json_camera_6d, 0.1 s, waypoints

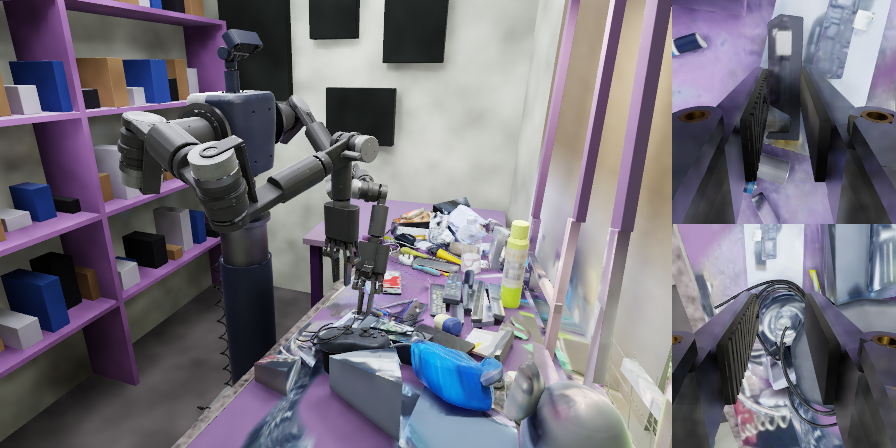R 14 136 1058, 1 94 34, 81 19 -55, 26. L 79 243 1182, -16 98 -6, -93 -13 34, 17. Camera 664, 0 -94 -34
{"right": {"position": [0.014, 0.136, 1.058], "rotation": [0.581, -0.278, 0.765, 0.814, 0.191, -0.549], "gripper": 0.026}, "left": {"position": [0.079, 0.243, 1.182], "rotation": [-0.329, -0.109, -0.938, -0.930, -0.134, 0.341], "gripper": 0.017}}

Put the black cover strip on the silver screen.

{"right": {"position": [0.015, 0.136, 1.058], "rotation": [0.579, -0.280, 0.766, 0.815, 0.191, -0.547], "gripper": 0.028}, "left": {"position": [0.079, 0.243, 1.182], "rotation": [-0.326, -0.108, -0.939, -0.931, -0.136, 0.339], "gripper": 0.027}}
